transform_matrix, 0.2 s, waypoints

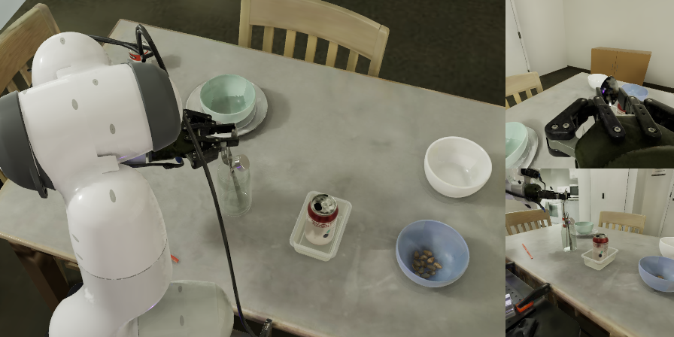R 450 33 262, 51 -85 -11, -86 -51 2, 32. Camera -290 -264 1227, 56 19 -80, 32 -95 0
matrix: 0.072 -0.859 0.507 0.450 -0.087 -0.512 -0.855 0.033 0.994 0.018 -0.112 0.262; gripper: 0.032

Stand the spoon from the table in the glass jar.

matrix: 0.055 -0.863 0.502 0.449 -0.087 -0.505 -0.859 0.038 0.995 0.004 -0.103 0.217; gripper: 0.000
